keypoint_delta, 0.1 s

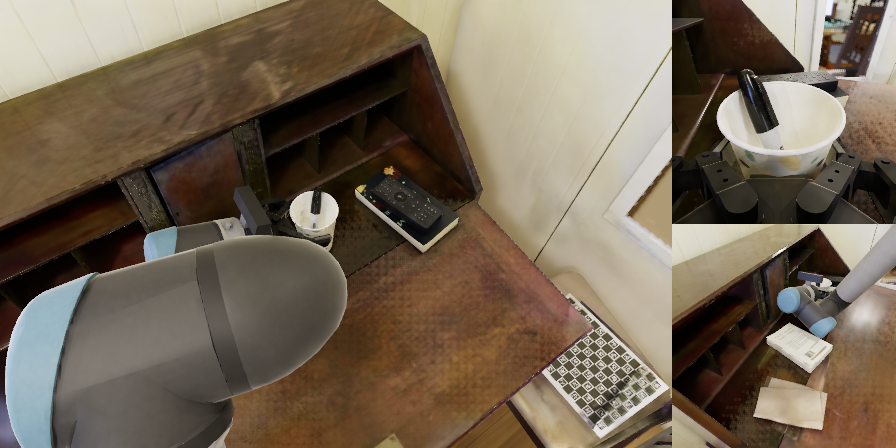R -41 716 518, 82 34 45, 49 -1 -87, 78. Camera 782, 0 81 58, 100 0 0

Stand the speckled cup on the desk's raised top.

R500455498497499502499499503
